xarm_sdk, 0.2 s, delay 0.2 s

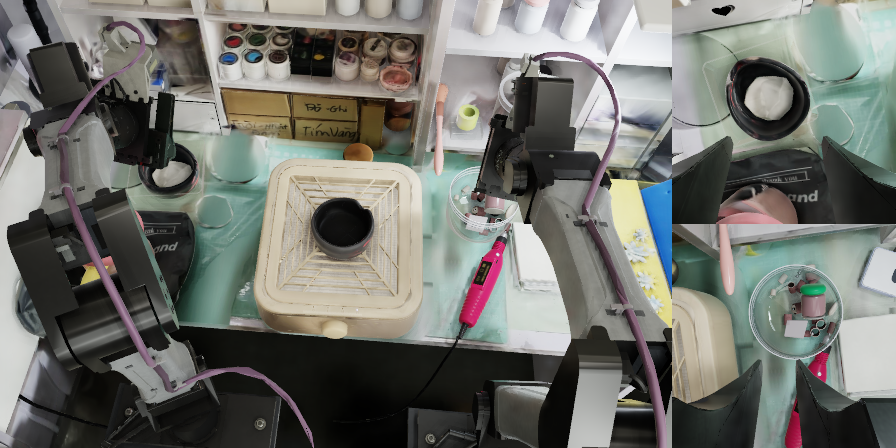R 323 -180 170, 70 2 -71, -9 -99 -11, 25. L 354 316 154, 72 -14 -68, -18 -98 1, 67. Camera -199 -4 863, 53 4 -85, 8 -100 0
right.set_servo_cartesian([322.6, -180.3, 169.5, -170.9, -43.6, -11.7])
right.set_gripper_position(241)
left.set_servo_cartesian([353.7, 315.7, 154.0, 179.5, -47.3, -9.9])
left.set_gripper_position(650)

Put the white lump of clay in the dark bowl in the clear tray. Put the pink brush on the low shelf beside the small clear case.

right.set_servo_cartesian([322.6, -174.9, 174.7, -169.4, -43.3, -10.8])
right.set_gripper_position(247)
left.set_servo_cartesian([353.9, 315.5, 154.0, 179.7, -47.3, -10.1])
left.set_gripper_position(653)
